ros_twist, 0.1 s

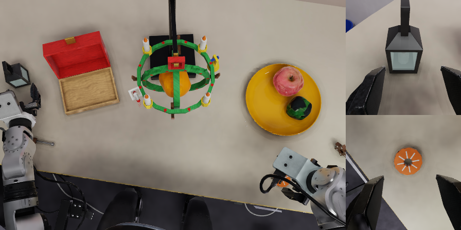R 223 -280 56, 7 16 -98, 91 -42 0, 57. L 315 406 45, 85 41 -34, 45 -89 3, 59. Camera 136 -17 828, 23 5 -97, 19 -98 0

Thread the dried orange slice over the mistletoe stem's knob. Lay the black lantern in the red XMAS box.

right_twist: {linear: {x: 0.000, y: 0.000, z: 0.000}, angular: {x: 0.00, y: 0.00, z: 0.00}}
right_gripper: {position: 0.058}
left_twist: {linear: {x: 0.000, y: 0.004, z: 0.002}, angular: {x: -0.02, y: -0.03, z: 0.02}}
left_gripper: {position: 0.059}
